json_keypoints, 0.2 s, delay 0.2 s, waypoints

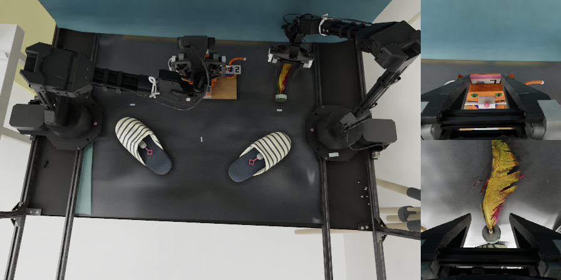R 212 -289 34, -40 5 -91, -12 -99 0, 56. L 175 17 227, 88 0 -47, 2 -100 3, 43. Camera -269 -23 943, 23 0 -97, 4 -100 1
{"right": {"points": [260.5, -294.7, 144.1, 216.9, -251.2, 34.3, 207.5, -326.8, 34.5]}, "left": {"points": [68.6, 16.5, 283.5, 175.2, -14.8, 228.3, 174.1, 47.9, 226.3]}}

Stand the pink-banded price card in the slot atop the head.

{"right": {"points": [251.5, -292.6, 124.5, 207.0, -249.0, 14.9, 197.7, -325.7, 15.4]}, "left": {"points": [68.5, 16.3, 283.3, 175.1, -8.7, 228.1, 174.1, 41.8, 226.4]}}
